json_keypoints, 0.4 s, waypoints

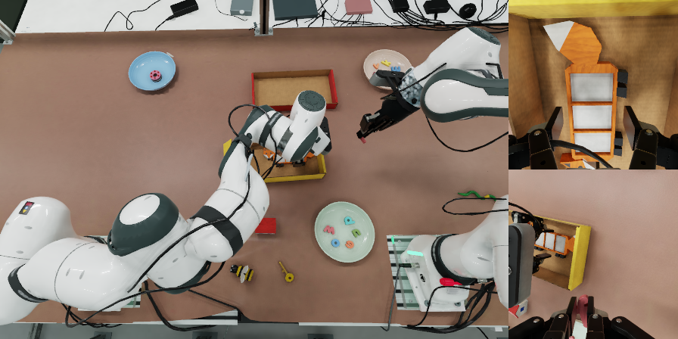R 357 -297 197, -13 38 -92, 22 -89 -40, 16. L 358 -103 31, 0 0 -100, -100 -4 0, 64. Camera -12 26 938, 33 2 -94, -1 -100 -2
{"right": {"points": [373.4, -342.6, 307.0, 353.3, -281.2, 204.2, 361.1, -313.4, 189.8]}, "left": {"points": [358.5, -102.9, 151.1, 316.3, -104.8, 31.2, 400.5, -101.4, 31.1]}}

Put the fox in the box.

{"right": {"points": [373.5, -342.6, 306.9, 355.1, -288.4, 201.0, 359.4, -306.2, 193.0]}, "left": {"points": [353.0, -87.9, 268.0, 311.0, -94.7, 148.1, 394.9, -86.5, 147.9]}}
